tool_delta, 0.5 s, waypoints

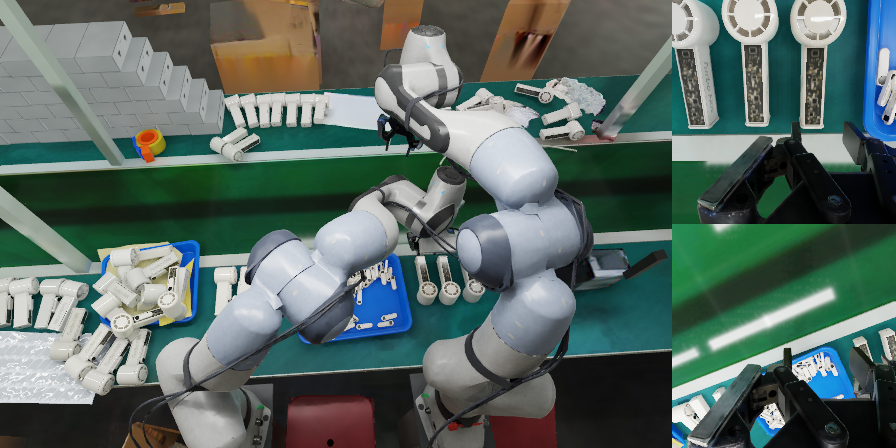R 166 852 758, -6 100 -7, 94 4 -34, 56. L 265 1085 559, 0 100 -7, -100 0 -5, 44. Camera 1192, -1 86 52, 100 1 0

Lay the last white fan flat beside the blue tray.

done
